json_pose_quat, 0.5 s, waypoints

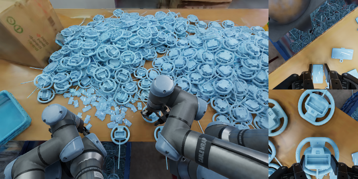R 272 -105 76, 0 0 -100, -53 85 0, 58. L 190 269 15, 0 0 -100, 60 80 0, 31. Camera 60 -13 762, 46 0 -89, 0 -100 0
{"right": {"position": [0.272, -0.105, 0.076], "rotation": [0.002, -0.277, 0.961, 0.001], "gripper": 0.058}, "left": {"position": [0.190, 0.269, 0.015], "rotation": [0.001, 0.317, 0.948, -0.001], "gripper": 0.031}}

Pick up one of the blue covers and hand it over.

{"right": {"position": [0.272, -0.106, 0.077], "rotation": [0.000, -0.283, 0.959, -0.001], "gripper": 0.018}, "left": {"position": [0.190, 0.269, 0.013]}}
